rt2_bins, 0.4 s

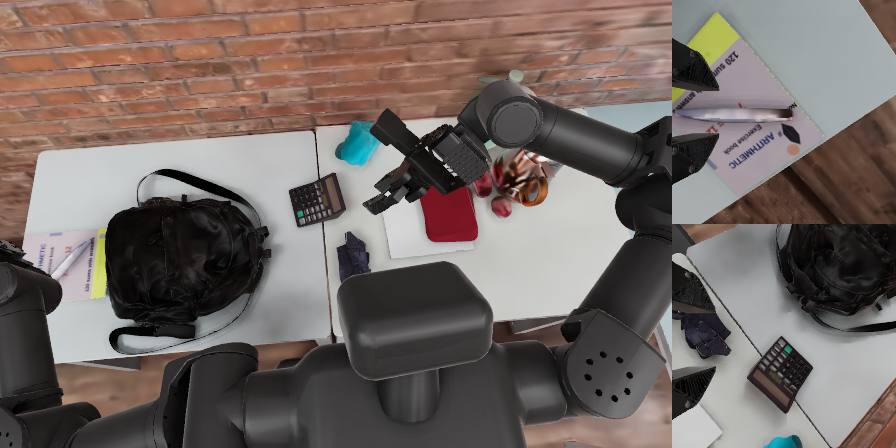R 379 -37 292, 12 45 -89, 80 -57 -17, 49. L 321 741 145, 20 24 -95, 59 75 31, 40. Camera 22 79 1102, 35 -3 -94, -9 -100 0

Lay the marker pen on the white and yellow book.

1 128 128 128 128 128 128 138 128 128 128 128 128 128 160
